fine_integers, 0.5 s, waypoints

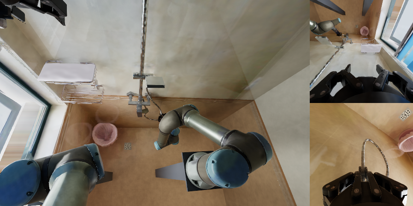R 525 -266 -601, 74 22 -64, -40 90 -15, 14. L 371 230 439, 49 1 -87, -1 100 1, 88. Camera -1 -1 700, 44 -14 -88, -6 -99 13
52500,-26562,-60129,-5497,21918,483,1381,37077,22959,43890,-132,26334,112,8759

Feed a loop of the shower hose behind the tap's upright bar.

53608,-30809,-50933,-3223,21302,-420,17,37078,22958,43894,-132,26334,111,8760
